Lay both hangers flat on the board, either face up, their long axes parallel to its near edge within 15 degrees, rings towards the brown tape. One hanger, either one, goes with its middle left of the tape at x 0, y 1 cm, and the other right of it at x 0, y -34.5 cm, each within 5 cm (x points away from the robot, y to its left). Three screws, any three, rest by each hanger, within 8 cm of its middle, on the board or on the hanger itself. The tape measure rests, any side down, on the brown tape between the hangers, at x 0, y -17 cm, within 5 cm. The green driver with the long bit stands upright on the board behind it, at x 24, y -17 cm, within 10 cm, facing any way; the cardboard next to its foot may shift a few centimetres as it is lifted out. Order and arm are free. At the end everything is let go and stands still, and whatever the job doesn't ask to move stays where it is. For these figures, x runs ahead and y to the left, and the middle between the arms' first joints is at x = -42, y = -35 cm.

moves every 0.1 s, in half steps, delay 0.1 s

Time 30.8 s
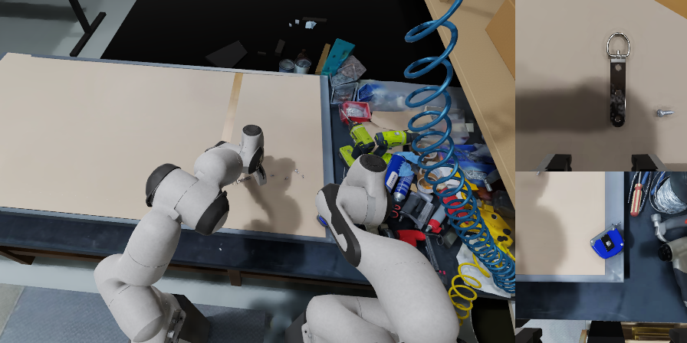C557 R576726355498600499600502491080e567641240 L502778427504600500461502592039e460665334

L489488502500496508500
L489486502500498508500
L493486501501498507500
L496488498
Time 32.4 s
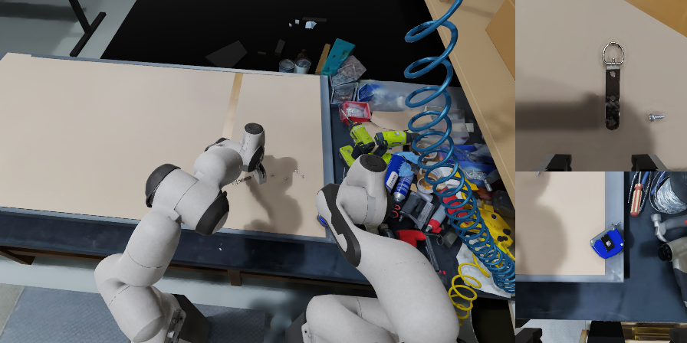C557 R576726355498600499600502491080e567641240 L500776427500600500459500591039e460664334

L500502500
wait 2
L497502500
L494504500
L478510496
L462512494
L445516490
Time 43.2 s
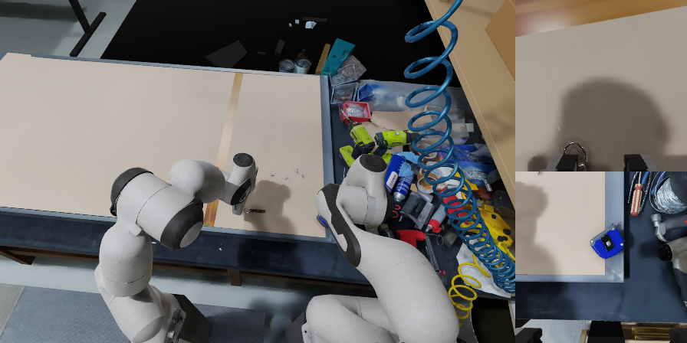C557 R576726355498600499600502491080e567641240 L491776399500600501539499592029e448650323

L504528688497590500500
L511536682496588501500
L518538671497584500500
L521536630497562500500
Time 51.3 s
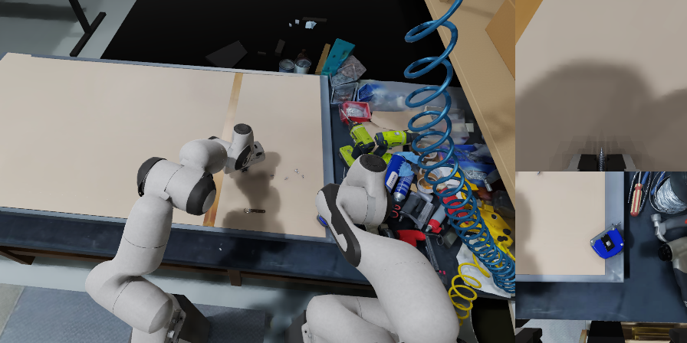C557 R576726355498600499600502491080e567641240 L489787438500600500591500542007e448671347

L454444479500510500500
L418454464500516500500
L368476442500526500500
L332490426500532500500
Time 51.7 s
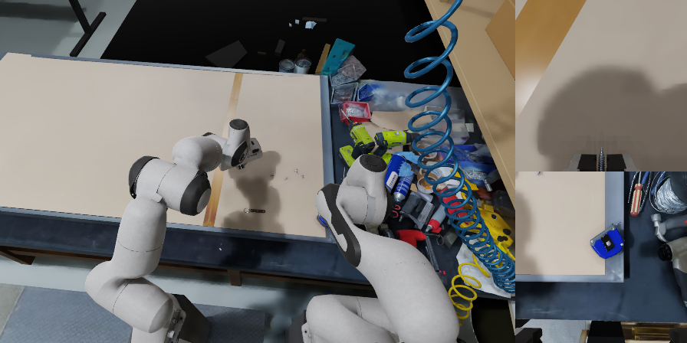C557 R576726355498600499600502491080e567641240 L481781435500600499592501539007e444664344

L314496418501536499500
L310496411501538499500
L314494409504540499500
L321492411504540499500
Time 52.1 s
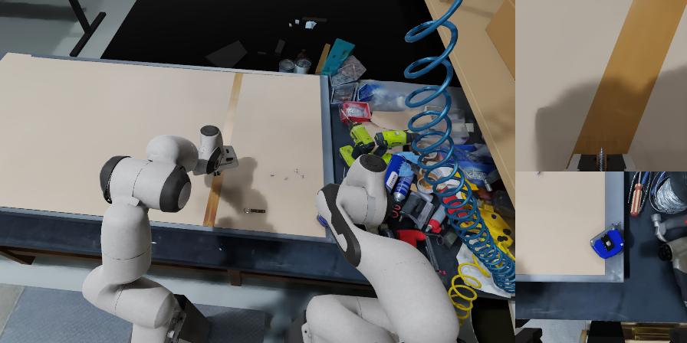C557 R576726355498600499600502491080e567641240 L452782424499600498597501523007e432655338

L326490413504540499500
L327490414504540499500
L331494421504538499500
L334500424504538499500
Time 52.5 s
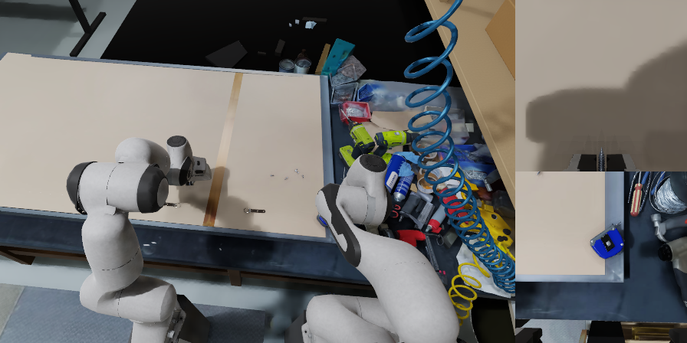C557 R576726355498600499600502491080e567641240 L424782411500600497600501506007e422648332

L370518443506530500500
L404536460506524500500
L453540484506516500500
L483538502504512499500
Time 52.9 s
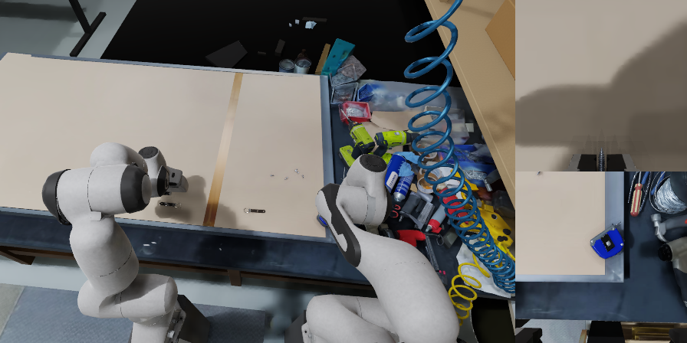C557 R576726355498600499600502491080e567641240 L405784401500600498600500495007e415646328

L499530514504510499500
L502524520504508499500
L502520520504506499500
L499518520504506499500
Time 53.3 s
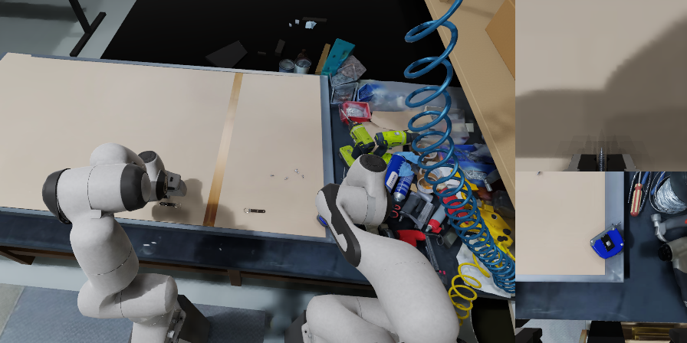C557 R576726355498600499600502491080e567641240 L406787400500600498600500493007e414646329

L498516521504506499500
L498516521504504499500
L498516521503504500514
L498516521503504500513
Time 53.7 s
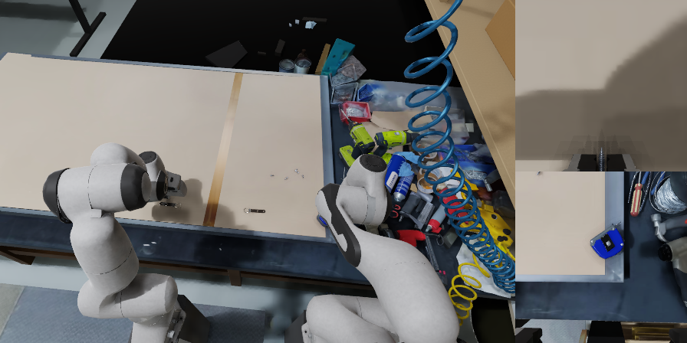C557 R576726355498600499600502491080e567641240 L405787400500600499600500493011e414647330

L498514518501504499508
L499510517
L498506513
L500502508
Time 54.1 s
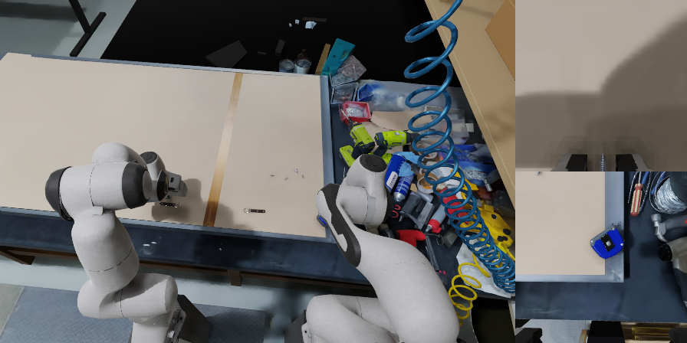C557 R576726355498600499600502491080e567641240 L405789402500600499600500491019e414648332

hold
L501496499
L503496497
L502496496
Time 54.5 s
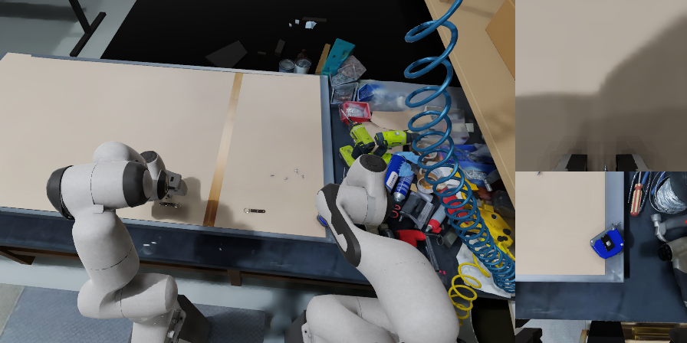C557 R576726355498600499600502491080e567641240 L405789403500600500600500491019e414649333

L500496497
L500496497
L500496497
L500496497
L500496497
L500496497
L500496497
L500496497
L500496497
L500496497
L500496497
L500496497
L500498497
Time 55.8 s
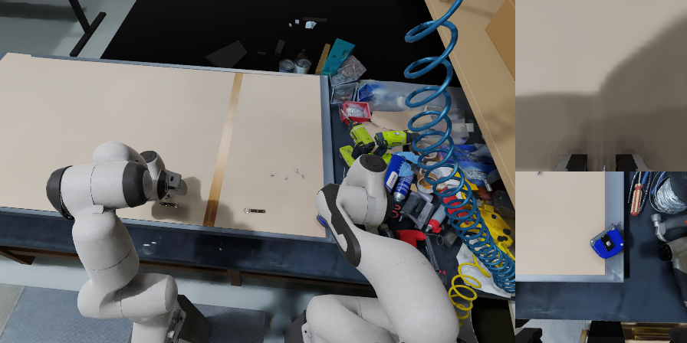C557 R576726355498600499600502491080e567641240 L405789403500600500600500491019e414648333

L500500497
L500500497
L500502497
L500502497
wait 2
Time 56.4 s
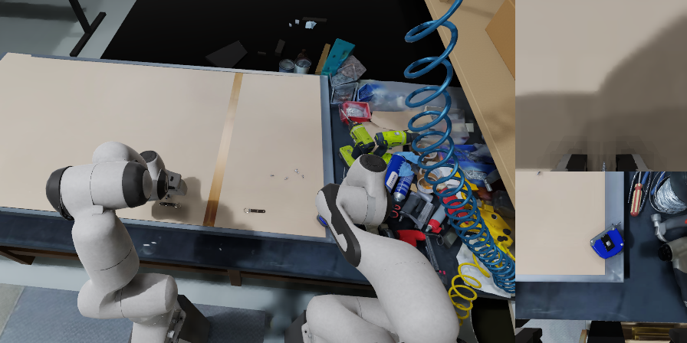C557 R576726355498600499600502491080e567641240 L405789403500600499600500491019e414648332

hold
L500490500
L500482500
L507458502501504501500
L515438502500506500500
L560440513500522500510
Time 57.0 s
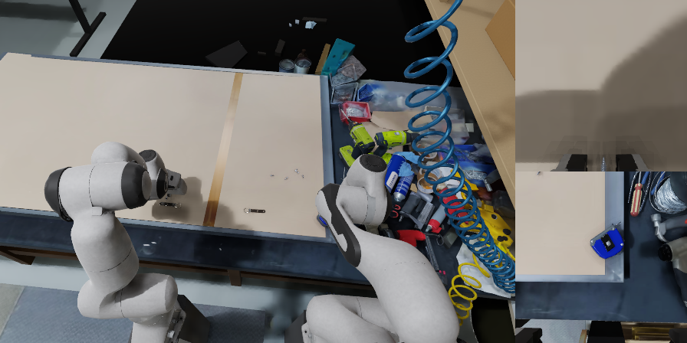C557 R576726355498600499600502491080e567641240 L406785403500600500600500490019e415647330

L601448522501536501510
L650470531501552501506
L678490541500562503500
L689502550498568504500
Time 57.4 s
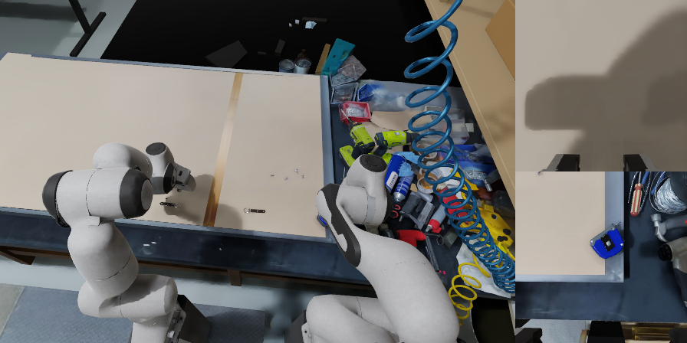C557 R576726355498600499600502491080e567641240 L424778406502600501595498469028e419644326

L687508560498570504500
L684516568500572506500
L681524573500572506500
L682528575498570504500
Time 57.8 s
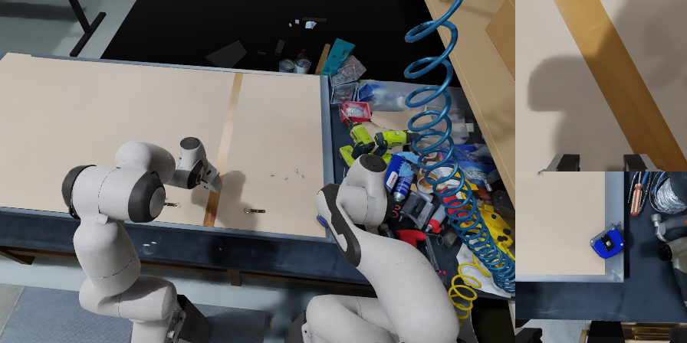C557 R576726355498600499600502491080e567641240 L453775411501600501578499437028e426647329

L685530575498570504500
L686530577498570504500
L690528578501570504500
L692528580501570504500
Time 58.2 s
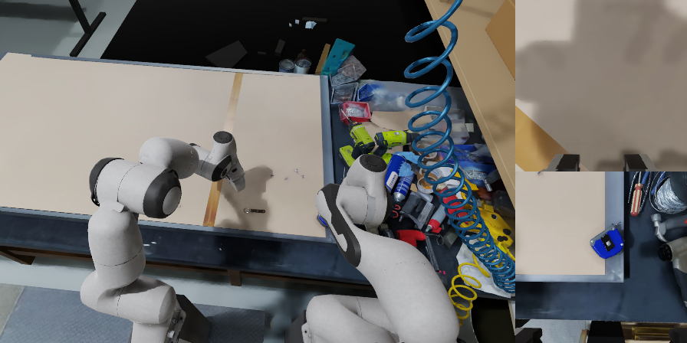C557 R576726355498600499600502491080e567641240 L482775417501600500550499414028e434654336

L692528580501570504500
L682530578501566504500
L673532577501562504500
L629532567503544503500
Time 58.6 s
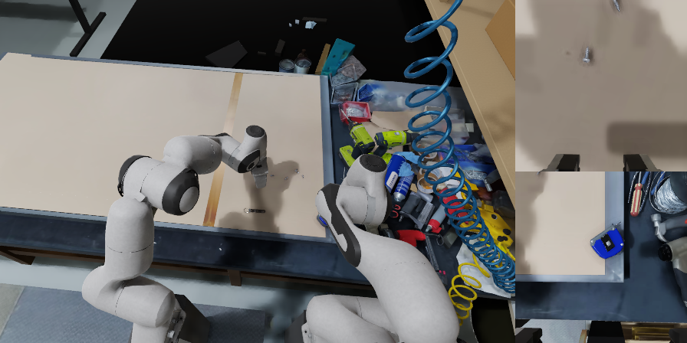C557 R576726355498600499600502491080e567641240 L512775425501600499514499401028e444665345

L587532556503530503500
L543530544503516503500
L515526535501508504500
L504520529504502504500
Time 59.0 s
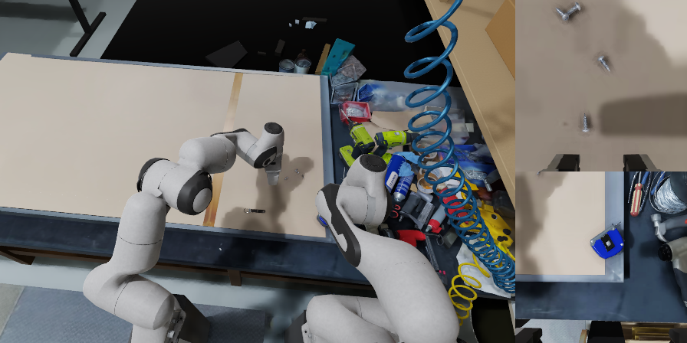C557 R576726355498600499600502491080e567641240 L520777428502600498504498400028e448672348

L502518523504502504500
L500516521504500504500
L502518520
L502516517
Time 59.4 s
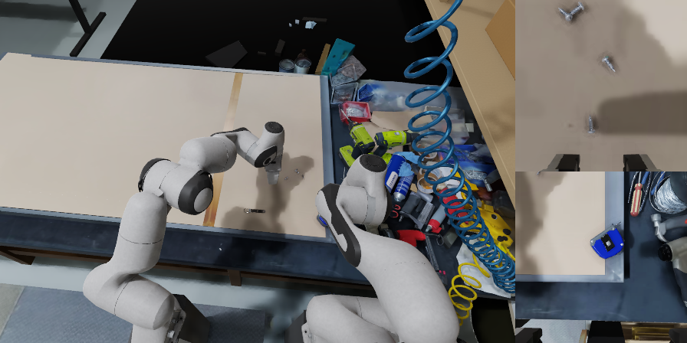C557 R576726355498600499600502491080e567641240 L520778430500600499503499400028e449674349

L504514513
L504510507
L504502502
L503498497
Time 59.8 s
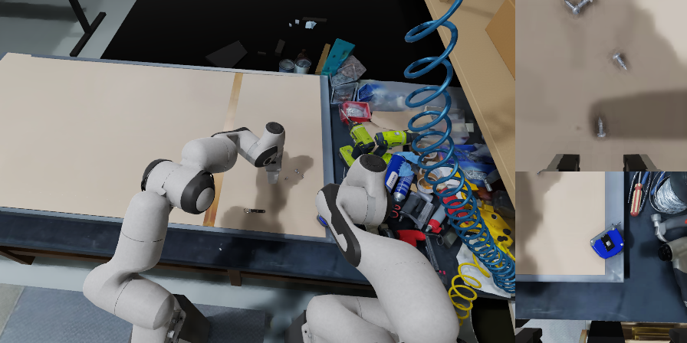C557 R576726355498600499600502491080e567641240 L520780431500600500503500400028e449676351

L502494496
L499494496
L497496497
L497496497
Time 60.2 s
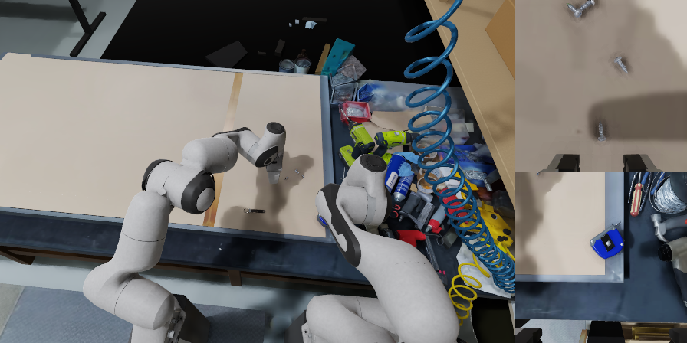C557 R576726355498600499600502491080e567641240 L521780431500600500504500400028e449677351

L496496498
L496496498
L496496498
L496496498
L497496497
L497498497
L497500497
L496500496
L496502496
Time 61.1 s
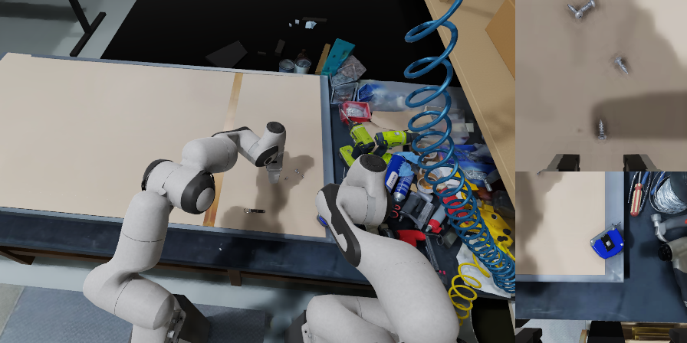C557 R576726355498600499600502491080e567641240 L521779431500600500504500400028e449676351

L496502496
L497500497
hold
hold
hold
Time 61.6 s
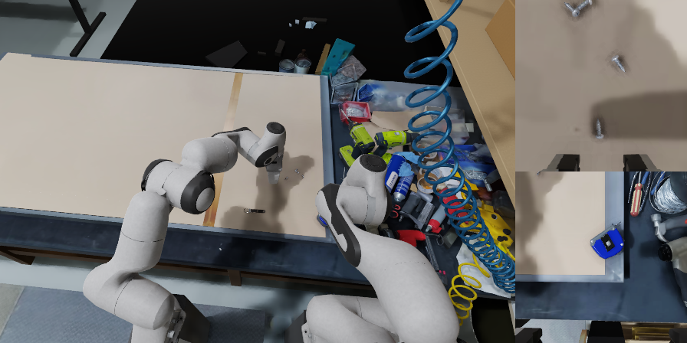C557 R576726355498600499600502491080e567641240 L520779431500600500504500400028e449676350

hold
L503510503500496500500
L508520503500492500500
L511534503500488500500
L515544505501488499500
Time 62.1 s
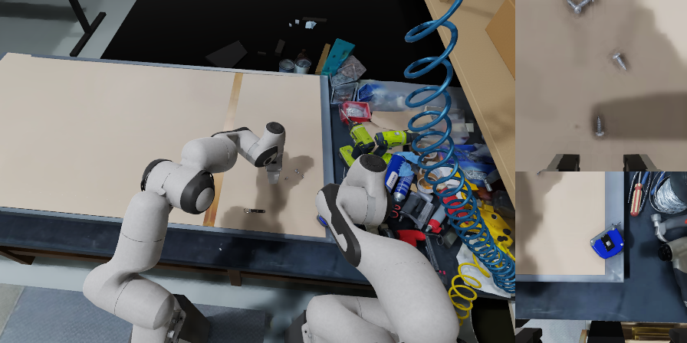C557 R576726355498600499600502491080e567641240 L519780431499600499507500400028e449676350

L520548507501490499500
L520548507501492499500
L518544508
L518538511
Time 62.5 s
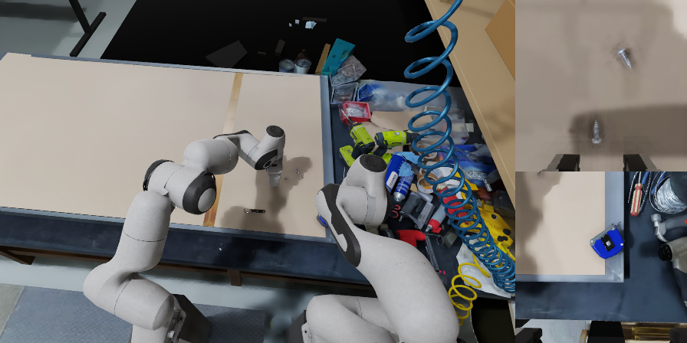C557 R576726355498600499600502491080e567641240 L520785430499600499512499401028e450678351

L519530512
L518526514
L519524515
L518522514
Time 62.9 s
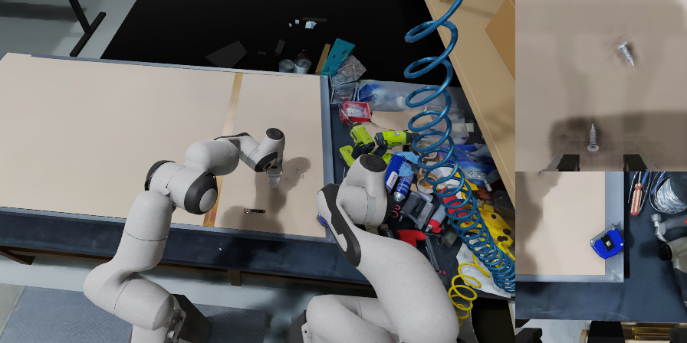C557 R576726355498600499600502491080e567641240 L520787430499600499512499401028e450679352

L518520514
L518518514
L516516512
L516514512501500499496
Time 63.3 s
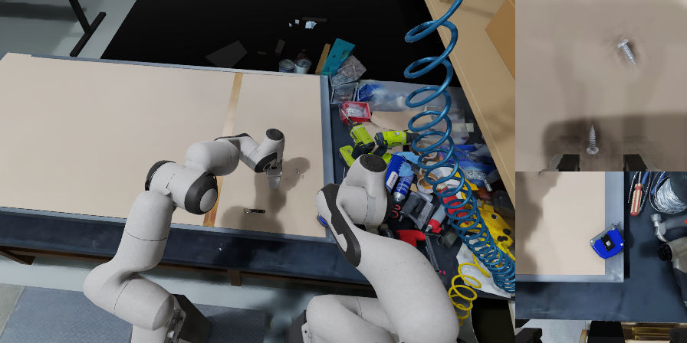C557 R576726355498600499600502491080e567641240 L520788430499600499512499401028e451680352

L516514512
L515510511501500499495
L510506508
L504502504500500500495
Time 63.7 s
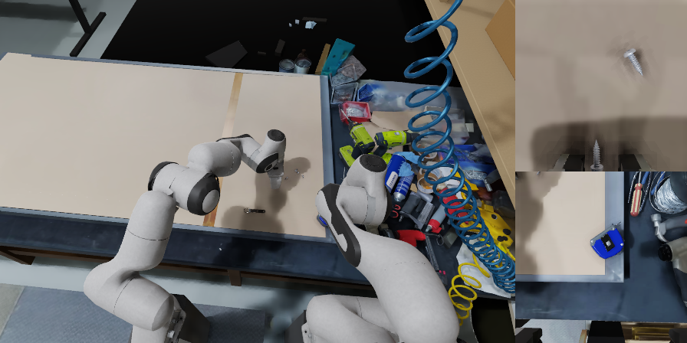C557 R576726355498600499600502491080e567641240 L522790431500600500512500401018e452682352

L499496501
L496492498500500500495
L496492498
L497494497500500500495
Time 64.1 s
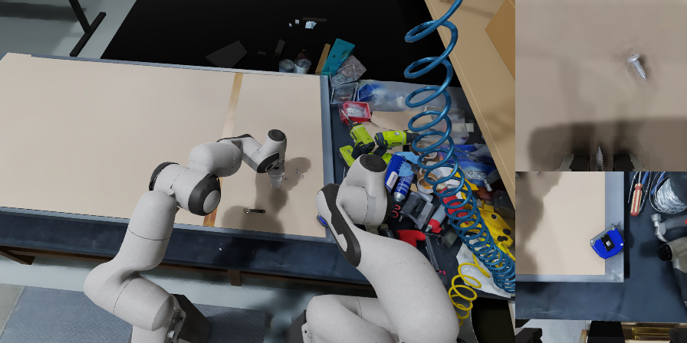C557 R576726355498600499600502491080e567641240 L522790431500600500512500401011e452683352

L497494497
L497494497500500500495
L497494497500500500495
L497494497500500500495
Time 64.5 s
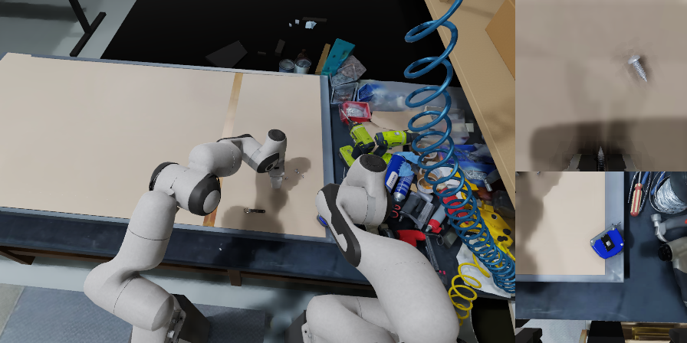C557 R576726355498600499600502491080e567641240 L522790431500600500512500401007e452683352

L497496497500500500495
L497496497500500500495
L496496496500500500509
L496496496
L496496496
L496496496
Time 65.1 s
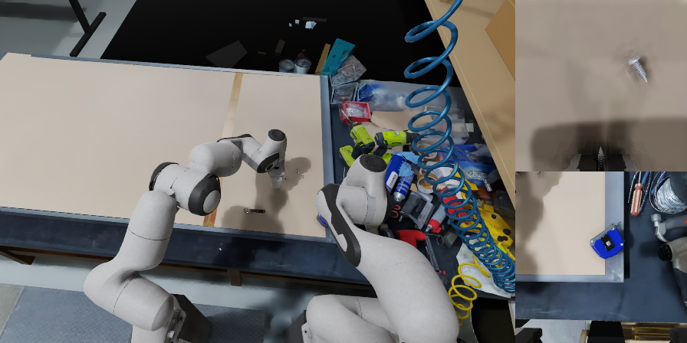C557 R576726355498600499600502491080e567641240 L522789431500600500512500401007e452682352

L496496496
L496496496
L496496496
L496498496
L496498496
hold
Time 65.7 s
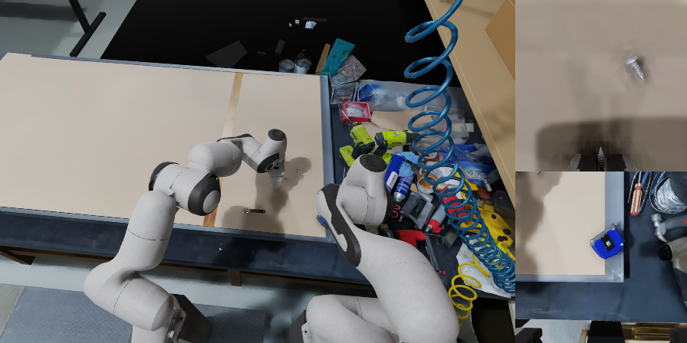C557 R576726355498600499600502491080e567641240 L522789431500600500512500401007e452682352

hold
hold
hold
L500494503
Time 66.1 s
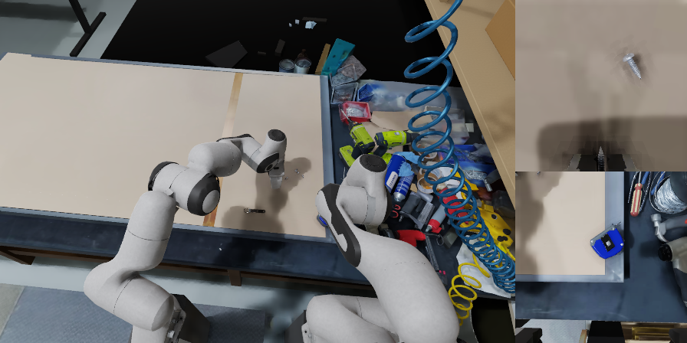C557 R576726355498600499600502491080e567641240 L522789431500600500512500401007e452681352

L501484501
L497462500
L494442497500498500500
L455446484497484500500
L421456472496472501500
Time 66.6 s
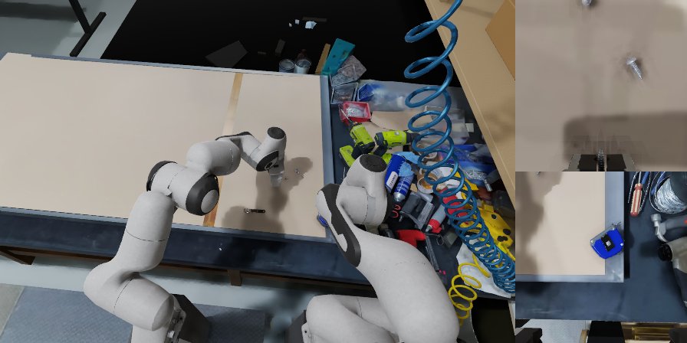C557 R576726355498600499600502491080e567641240 L521783432500600502514502401007e450677351

L372474457494456500500
L340486446496446498500
L320494439496438496500
L315494433496436496500
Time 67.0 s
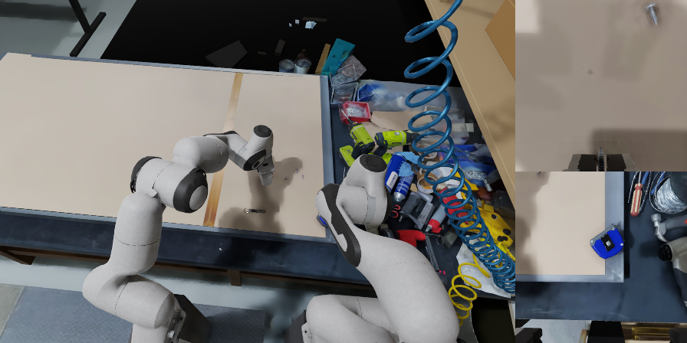C557 R576726355498600499600502491080e567641240 L500781428499600502537502407007e442667346

L318490431497434497500
L323488431497434497500
L329488434497434497500
L334488437499434496500
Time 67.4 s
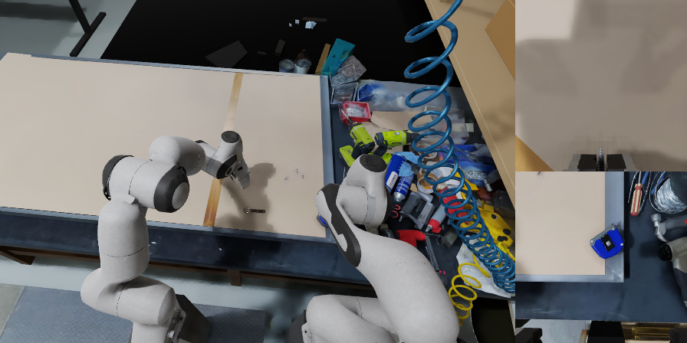C557 R576726355498600499600502491080e567641240 L468781418498600500569501428007e431654338

L334488440499434496500
L336490444502434496500
L335490447502434496500
L335490450502434496500
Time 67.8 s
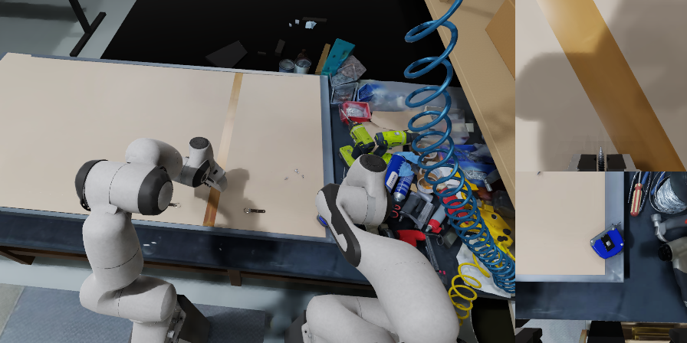C557 R576726355498600499600502491080e567641240 L444781411498600500587502451007e425648332

L339494452500436497500
L345498455500438497500
L381518468502450496500
L416536479502462496500
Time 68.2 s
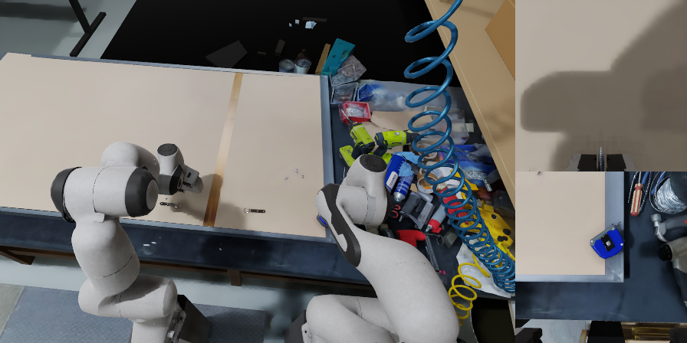C557 R576726355498600499600502491080e567641240 L417781403498600499598502481007e418645328

L462540494502476496500
L493540507500488497500
L508532515500494497500
L512526519
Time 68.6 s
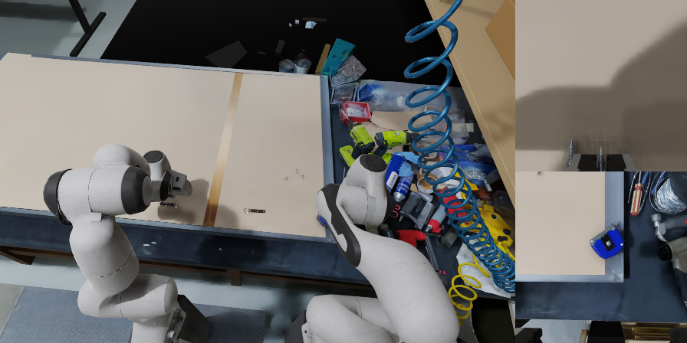C557 R576726355498600499600502491080e567641240 L411785400499600500599501490007e416645328

L510520520
L512516522
L512514522
L512514522
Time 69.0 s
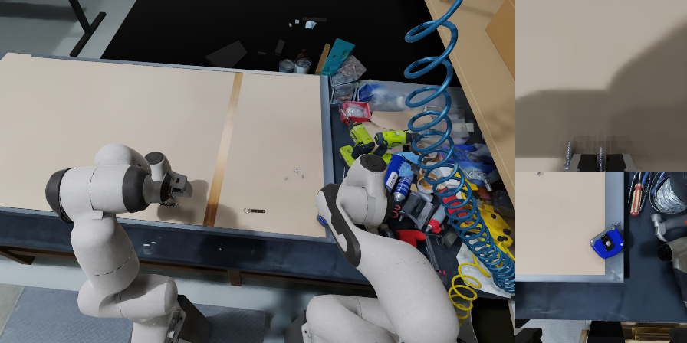C557 R576726355498600499600502491080e567641240 L411786400499600500600501490007e416646329

L512514522500498497514
L512514522500498497513
L510514520500500497508
L508510520
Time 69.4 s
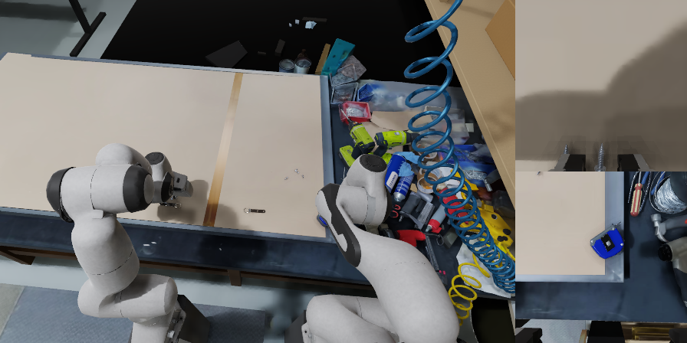C557 R576726355498600499600502491080e567641240 L412787401500600500600500492021e416647330

L502508514
L500502508
hold
L497496497
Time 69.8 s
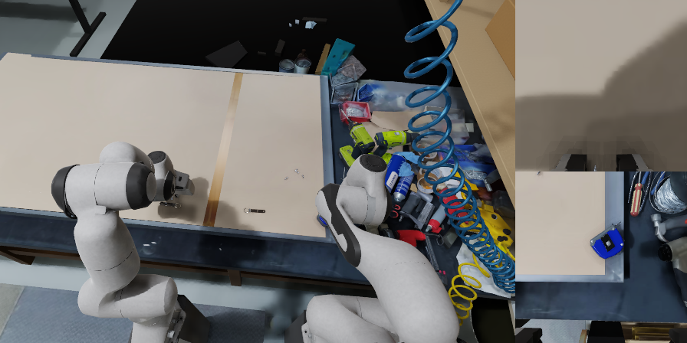C557 R576726355498600499600502491080e567641240 L413789403500600500600500491019e417648332

L497494494
L497494494
L497494494
L497494494
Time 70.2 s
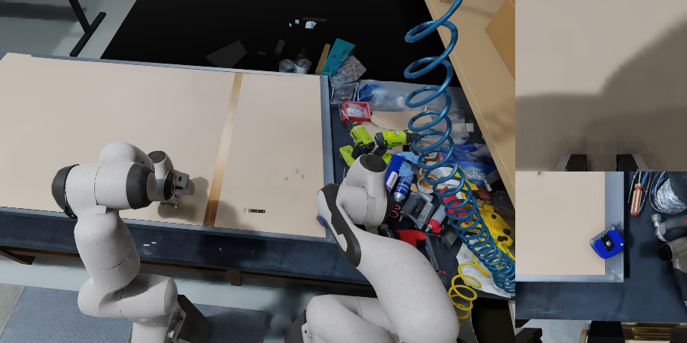C557 R576726355498600499600502491080e567641240 L413788403500600500600500491019e417648332

L497494494
L497494494
L497494494
L497494494
L497496494
L497496494
L499498496
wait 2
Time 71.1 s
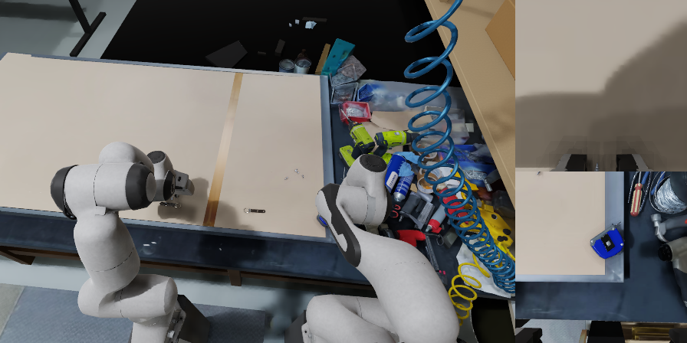C557 R576726355498600499600502491080e567641240 L413788403500600500600500491019e416648332

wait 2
L500492500
L500484500
L507458502
L514436503500502500500
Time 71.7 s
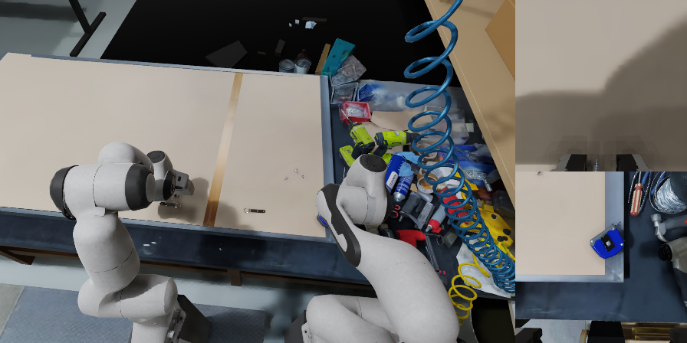C557 R576726355498600499600502491080e567641240 L413787403500600500600500491019e417647330

L556438511500510500509
L598446516501520501509
L646470524501528501506
L676490529500534503500
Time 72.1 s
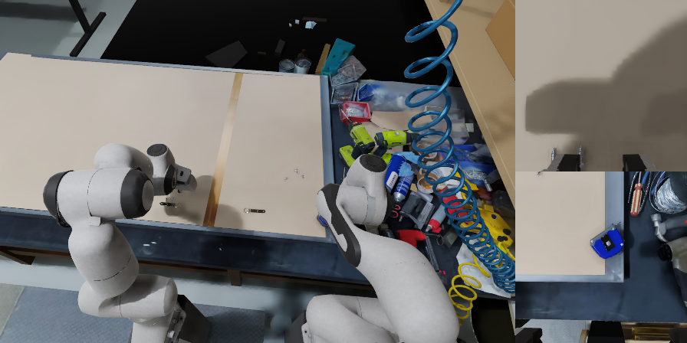C557 R576726355498600499600502491080e567641240 L423778404501600500599499483028e419644325

L688502537500534503500
L688510545498534504500
L686516552500532506500
L683522558500532506500
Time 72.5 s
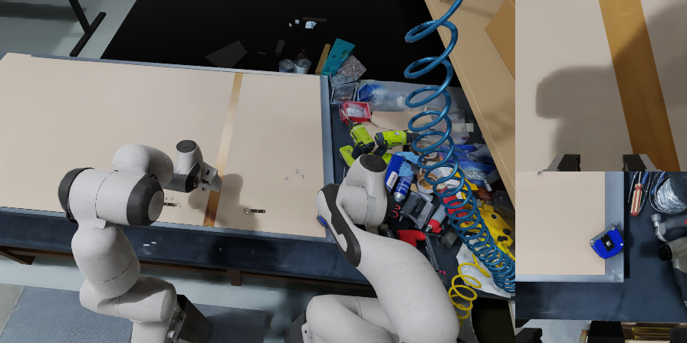C557 R576726355498600499600502491080e567641240 L451775406502600500593498464028e426645325

L684528559500532506500
L685528561501532504500
L687530560501532504500
L690528560501532504500
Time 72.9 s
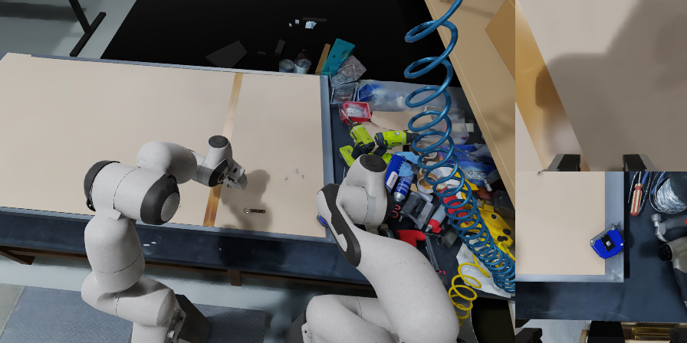C557 R576726355498600499600502491080e567641240 L481775412502600500584498446028e435651332

L691528558501532504500
L693528560501532504500
L693530560501532504500
L694530561501534504500
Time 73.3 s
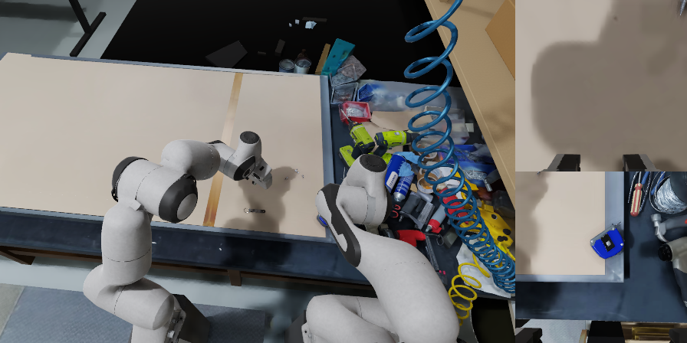C557 R576726355498600499600502491080e567641240 L505774416502600499574498433028e444658338

L685532561501532504500
L676532559503532503500
L632534553503524503500
L593534545506516503500
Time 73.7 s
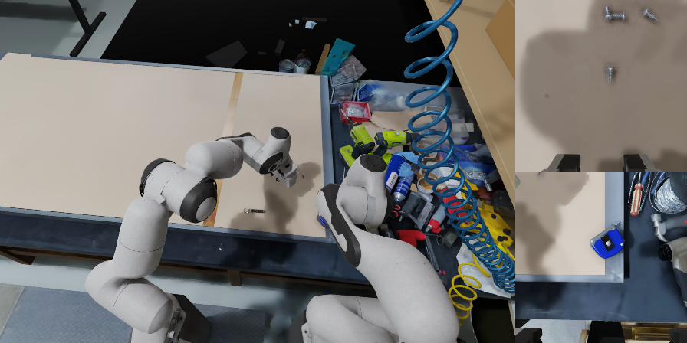C557 R576726355498600499600502491080e567641240 L530774420501600498563498422028e454670343

L551532538506508503500
L525526531504504504500
L513522523
L509518519
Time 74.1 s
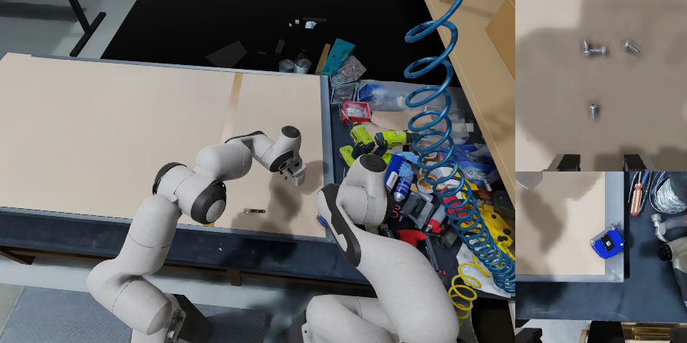C557 R576726355498600499600502491080e567641240 L535776423501600498560498420028e458676346

L509518516
L508520515
L511520512
L510516508
